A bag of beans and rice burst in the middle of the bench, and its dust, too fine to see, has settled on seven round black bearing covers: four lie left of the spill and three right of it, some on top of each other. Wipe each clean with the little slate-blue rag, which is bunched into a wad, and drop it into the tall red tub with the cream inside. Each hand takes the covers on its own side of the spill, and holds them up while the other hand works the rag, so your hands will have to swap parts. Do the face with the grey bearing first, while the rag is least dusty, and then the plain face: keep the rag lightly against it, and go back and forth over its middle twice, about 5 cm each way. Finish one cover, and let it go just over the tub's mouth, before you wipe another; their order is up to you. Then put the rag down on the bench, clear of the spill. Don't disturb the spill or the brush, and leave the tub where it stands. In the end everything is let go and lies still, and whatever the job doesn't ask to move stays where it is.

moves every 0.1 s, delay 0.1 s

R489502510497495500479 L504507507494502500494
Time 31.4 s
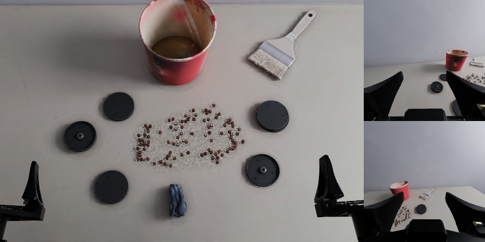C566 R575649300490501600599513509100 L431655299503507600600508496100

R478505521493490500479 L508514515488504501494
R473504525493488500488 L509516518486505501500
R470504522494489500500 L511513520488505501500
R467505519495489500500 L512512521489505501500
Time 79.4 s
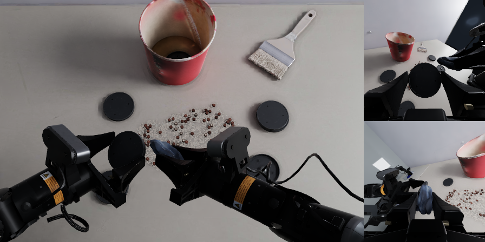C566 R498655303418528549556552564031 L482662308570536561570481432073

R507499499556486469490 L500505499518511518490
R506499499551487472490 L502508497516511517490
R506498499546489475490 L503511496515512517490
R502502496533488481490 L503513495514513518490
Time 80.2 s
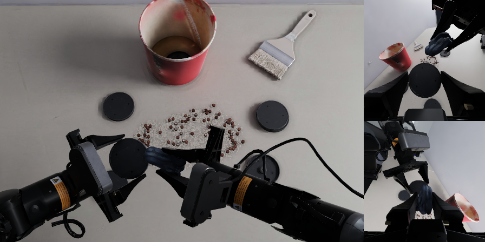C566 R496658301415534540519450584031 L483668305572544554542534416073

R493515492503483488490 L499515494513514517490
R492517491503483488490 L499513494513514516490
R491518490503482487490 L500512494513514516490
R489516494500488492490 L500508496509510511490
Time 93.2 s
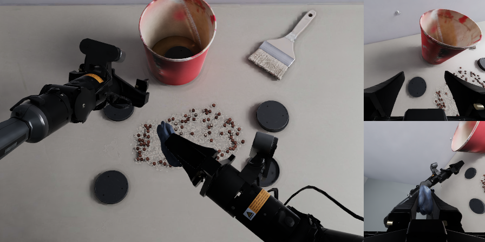C566 R502638303423499564504600506027 L474683355528569567594494466093

R501506498476498518490 L490520496499497502500
R503509500481503512490 L490520496500497502500
R504511502485506507490 L490519497500497502500
R504512502487507505490 L491517498500497502500
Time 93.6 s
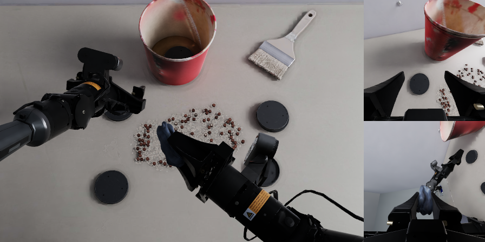C566 R502638303424500565486598484027 L472688354525570567595496468093

R504511503488509504490 L491516498500497502500
R503510502489509503490 L492514498501497502500
R502510502490509502490 L493513498501497502500
R502510501492507501490 L494511498
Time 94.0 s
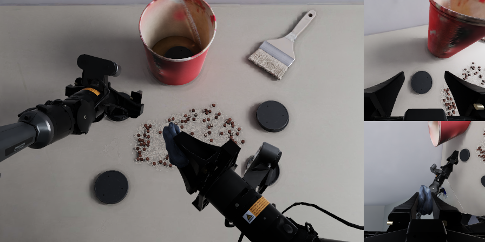C566 R504640303431504572476593473027 L470693353522571567596497471093

R501510500492507501490 L495510498
R501510500492508500490 L495510498500498502500
R502510500491509500490 L495511497
R502509500492508500490 L495510497
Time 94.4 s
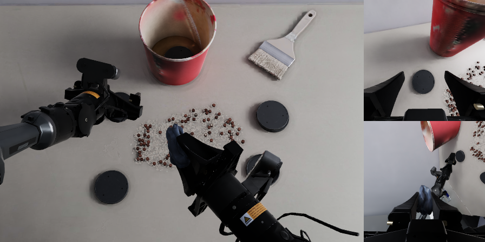C566 R505641303437508578470589467027 L469696353520571568596499472093

R501508500495505499490 L496507498
R499508500497502498490 L497504498
R498507499 L498503498
R497506499 L498503498
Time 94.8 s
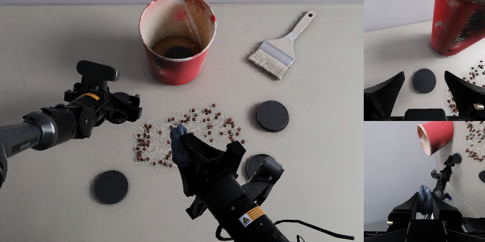C566 R506642303442511581466587463027 L468697353520571568596499473093

R497506499 L498503498
R497506499 L499502498
R497505499
R498504499
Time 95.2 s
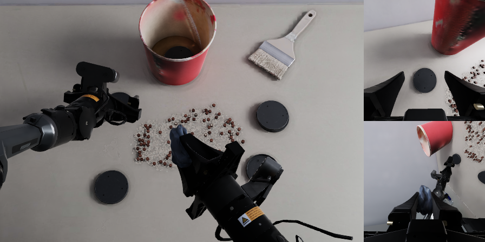C566 R506642303442512581467587463027 L467698353519571568596500473093

R499502499
R499501499
hold
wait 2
L500514501
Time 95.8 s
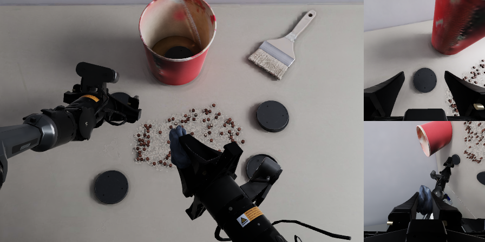C566 R505643303442513581468587463027 L467698353519571568596500473093

L501527502
L501532501
L502530501
L502519501
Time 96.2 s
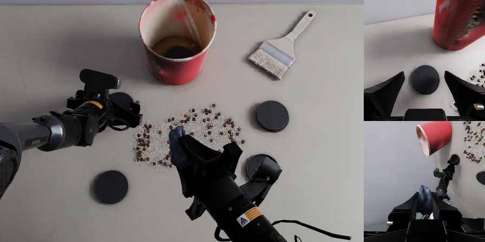C566 R505643303442513581468587463027 L467706353518571568596500474093

L501511501
L501505501
L501502501
hold
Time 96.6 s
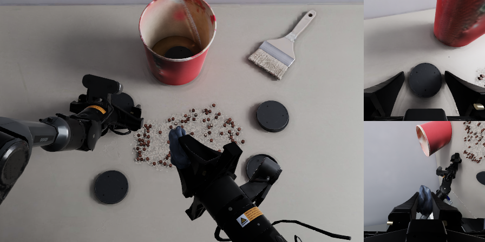C566 R505643303442513581468587463027 L467710353518571568596500474093

hold
hold
hold
L501500500501500500460
L500499500501500500460
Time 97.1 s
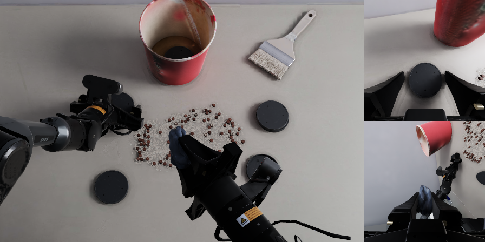C566 R505643303442513581468587463027 L467710353519571568596500474079

L500500500500500500460
L500500500500500500460
L500500500500500500460
L500500500500500500460
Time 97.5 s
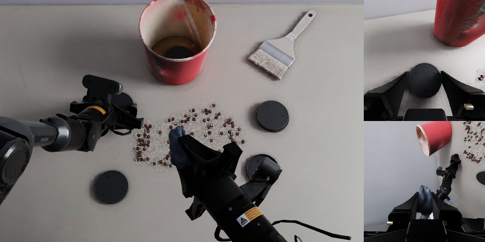C566 R505643303442513581468587463027 L467710353519571568596500474073

R498499500 L500492500
R497498500500500501490 L500485500
R495497500 L500471499
R494495501500500502490 L499459500
R496495501 L500467500
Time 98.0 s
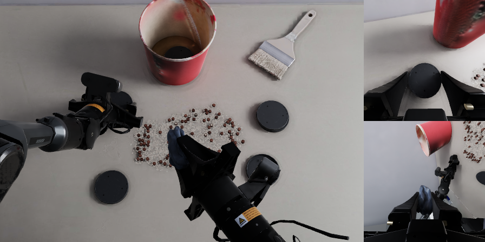C566 R505643303442513580468587463027 L467706353518571568596500473073

R496495501 L502465497502498495490
R495495501500500503490 L504461492503496491490
R496496501 L504467493503497492490
R496496501 L506468487503496488490
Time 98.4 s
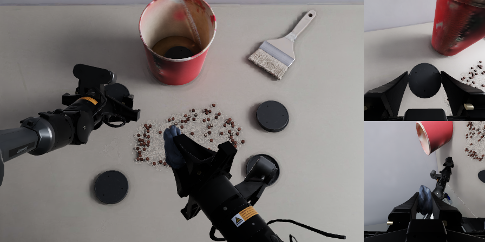C566 R503642303441512580468587463027 L467693351520568570597496476073

R495496502 L509466482503495485490
R496496502 L509471484503496487490
R496496502 L510468483504497485490
R495496502 L510465481505496481490
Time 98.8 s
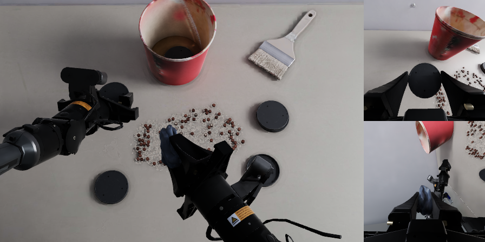C566 R502642303441512580467587463027 L469686346525564573597484481073

R496497502 L509470485504497484490
R496498502 L511467484505498482490
R495498501 L512464480505498480490
R496498501 L511470484504498484490
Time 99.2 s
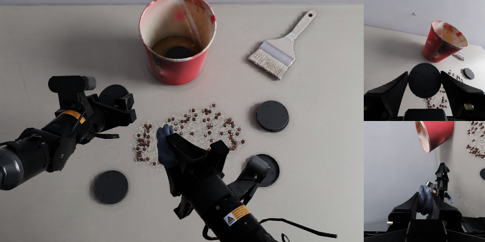C566 R500642303441512580468587463027 L471677339533556576592465486073

R496498501 L512469483503499482490
R496499501 L513466481503499480490
R495500501 L515462476502499475490
R495500501 L516461475501499474490
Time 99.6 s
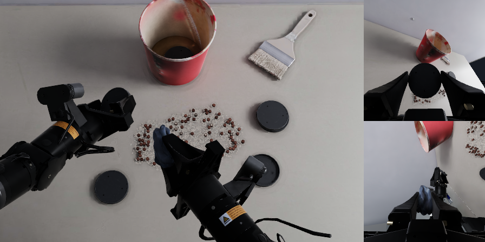C566 R499642303441513580468587463027 L473670334540549577585449488073

R496500501 L515462475500500473490
R497500501500501502490 L514463475499501474490
R497500501 L514465476498502474490
R497500501501501501490 L513466476497502474490
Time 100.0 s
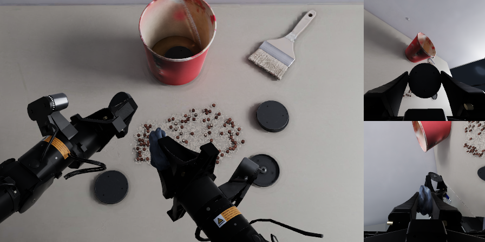C566 R497645303441514579469587462027 L478659325552536577565425491073

R496500502 L512468477496503475490
R496499503 L511469478495503476490
R494498505501502502490 L509473481495503480490
R493498507501502502490 L506477484496503483490
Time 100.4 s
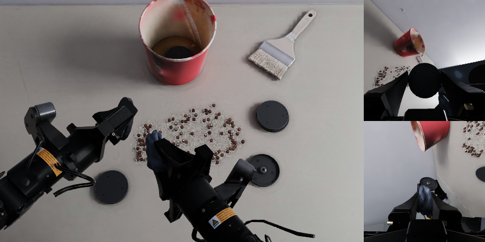C566 R496646303440514579470588462027 L481651319561528575546411496073

R491496511501503502490 L504484490498502489490
R491495513501502502490 L503489494500502494490
R493495513501502502490 L501491498502501497490
R494496511 L500492499502500498490
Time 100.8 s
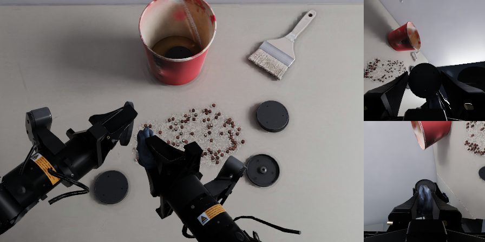C566 R492646305441513580470588463027 L482648316565524572536407499073

R494497509 L500492499503500498490
R494497509 L500492500
R495497508 L500494500
R495497506 L500496500
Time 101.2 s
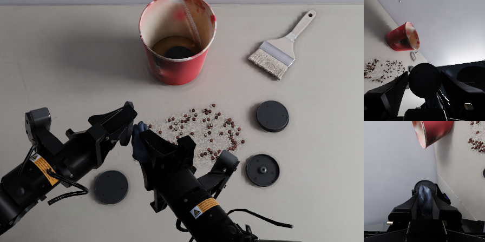C566 R490646307441513580470588463027 L482647315566522572535406497073

R494496505 L500498500
R493496505 L500499500
R495496504
R497497503 L502499499
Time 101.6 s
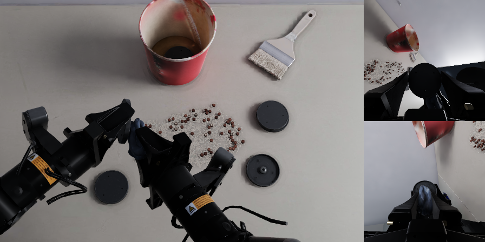C566 R489646308441513580470588464027 L481647316564522573535406497073

R497497502 L503500498
R497497502 L503500498
R498497502 L502500498
R498497502 L502500498
R498497502 L502499498
R498497501 L502499498
R498497501 L502499499
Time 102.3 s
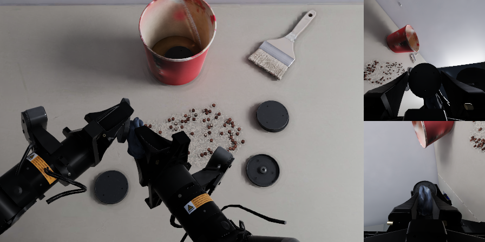C566 R488646308442513580469588463027 L481647316564522574535406497073

R498497501 L502500499
R499497500 L502500499
R499497500 L502500498
R499497500 L503500498
R499497500 L503500498
R499498500 L502500498
R499498500 L503500498
R499497500 L503500498
R499498500 L502500498
R499501508 L503500498
R498505516 L503500498
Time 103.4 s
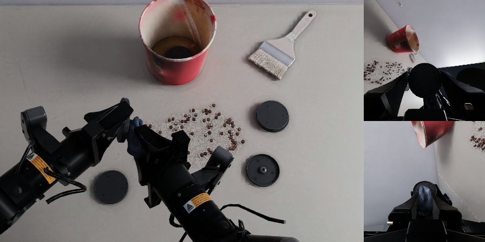C566 R488646308442513580469588463027 L481646317564521574534406498073

R496509528 L503500498
R494511534
R494508527 L498501501
R494506522 L498501501
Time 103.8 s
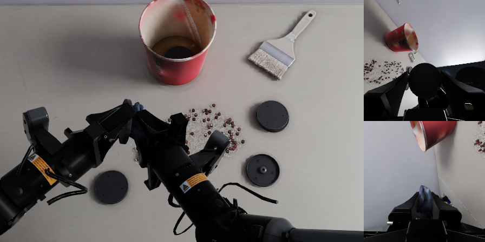C566 R487650318443514581469588463027 L482646316565521573534406497073

R495504520 L498502502
R499498504 L498502502
R502493487 L499502501
R505487471
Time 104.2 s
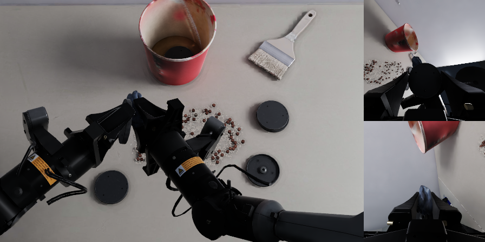C566 R486652323442515580469587462027 L482646316565521573534406496073

R507483459
R508481457
R508481459 L499501501
R507482460 L498501502
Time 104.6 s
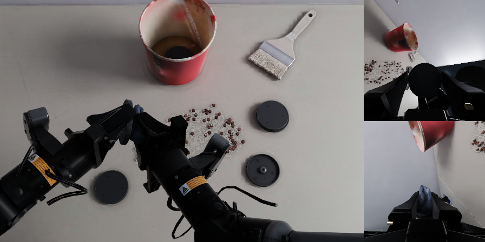C566 R488649314443515581468587462027 L482646315566521573534406496073

R503489482 L498501502
R500497502 L499502501
R497502520 L498501502
R495507530 L499502501
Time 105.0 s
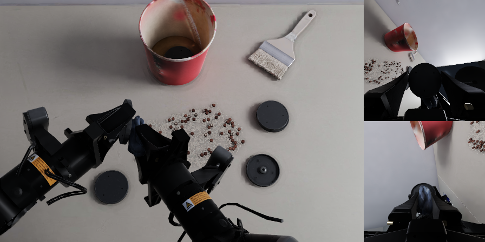C566 R488647310443514581469587462027 L482646316566520573533406496073

R494509533
R494510531
R495509528
R498502507 L501499499
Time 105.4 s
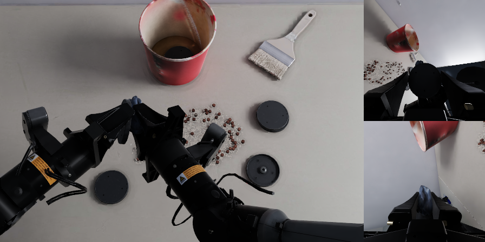C566 R486651321442514580469588463027 L481647316565522573535406497073

R502494488 L501498500
R506488471 L501498500
R508484460 L501498500
R510482458
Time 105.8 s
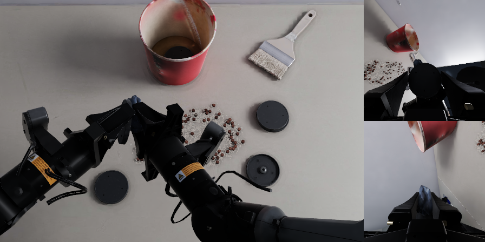C566 R487651320443515581469587462027 L482646316565521573535406496073

R508482458
R507483461
R516489470
R524495477
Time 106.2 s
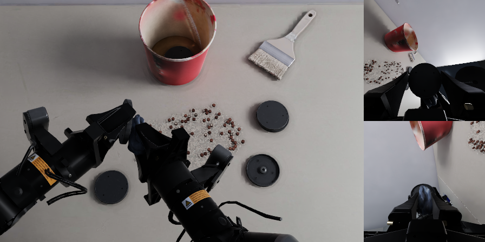C566 R489647309443515581469587462027 L482646316566520573534406496073

R523503484504492497490 L499506498504502508490
R523512494506487493490 L499510495508504514490
R519517500506483490490 L498516492511506519490
R517519502506480488490 L497520490512507521490
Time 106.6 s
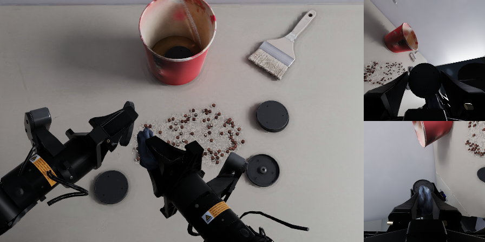C566 R493647304435514575476590463027 L483647315566522571541409490073

R515516500506479487490 L496522489512508522490
R514515497506479486490 L495522489513508522490
R512512493507481485490 L495521490513509522490
R511510490508483485490 L494520491513509521490
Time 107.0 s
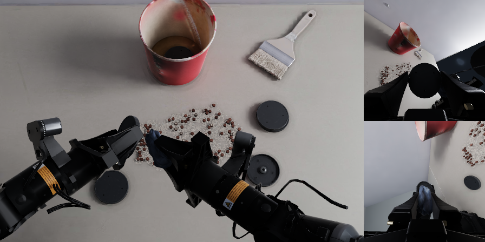C566 R497652305421521557501594467027 L482655311568529567560425471073

R509508491519486481490 L495518493513509521490
R507505493529488479490 L495518494513509520490
R506502495541487475490 L497515497513509520490
R506501497548487472490 L498515498513510520490
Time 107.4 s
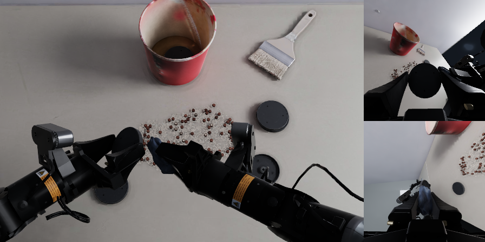C566 R498654304417526550524596489027 L482659309569533564569443455073

R506501497554485468490 L498511499517510521490
R506501497557485466490 L497506501521511523490
R506501497558484466490 L497503501524512524490
R506500497559484465490 L497502502525511523490
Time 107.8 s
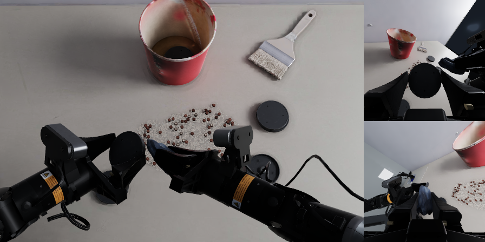C566 R498654304417527550554563556027 L482662308569537562571475435073

R506500497558485466490 L499503502522511521490
R506500497558485466490 L501504502518511519490
R505500497552486470490 L502508501514510518490
R505501497547487473490 L503510500513511518490
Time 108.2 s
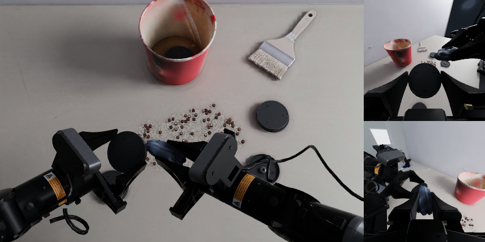C566 R498654304418527550550492586027 L483664308570539560563506422073

R502505494534486479490 L503511499514513518490
R498509491523484483490 L502512499513513518490
R495514489513483485490 L501513497513514517490
R494517490508482486490 L501512496514514516490
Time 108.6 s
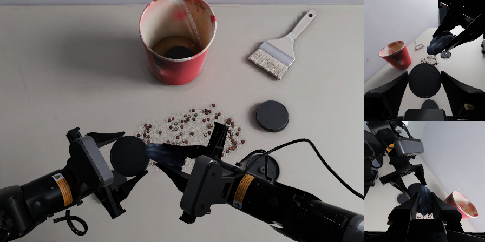C566 R497655302416530546531457585027 L484667307571544555549526417073

R493518491505482486490 L500512494514514516490
R493519490504481486490 L498513492514514516490
R492521489504481486490 L497515490513515515490
R491523487504481487490 L496515489513515516490
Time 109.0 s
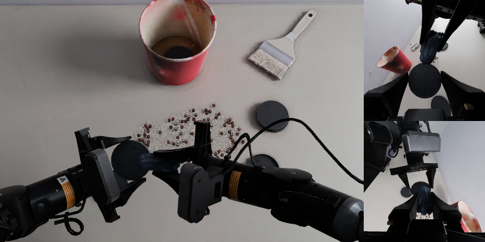C566 R494660301414541531504445583027 L484671305571548551528546416073

R494516488501487492490 L497510492509510511490
R492512492499493497490 L498506496505505505490
R491510496497497500490 L497504499
R491508498497499502490 L497503500
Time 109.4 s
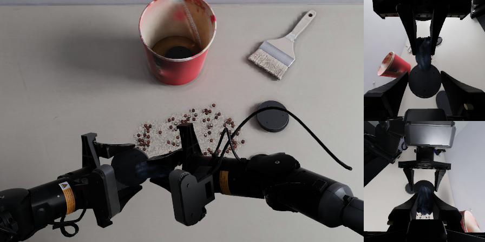C566 R492666300416550521486442580027 L484674303572552547512557419073

R492506497497499503490 L498502500
R492505496497499503490 L498501500
R492504496496499503490 L498501500
R494503495496499503490
